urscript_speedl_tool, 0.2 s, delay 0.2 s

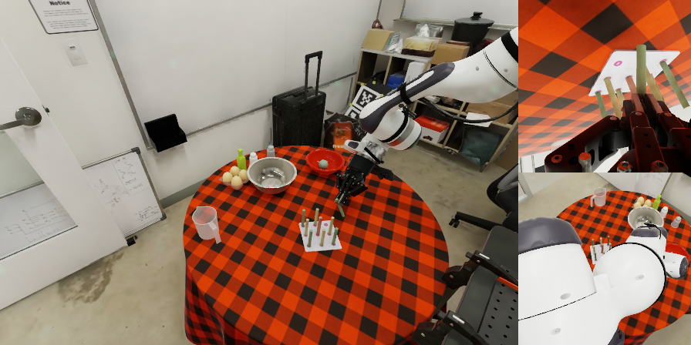R 251 618 605, -51 70 -50, 40 -32 -86, 8. Camera 709, -3 62 78, 100 4 0

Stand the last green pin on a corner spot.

speedl(in_tool([-0.030, 0.009, 0.044, -0.19, -0.30, -0.66]), a=5)
rq_move(254)
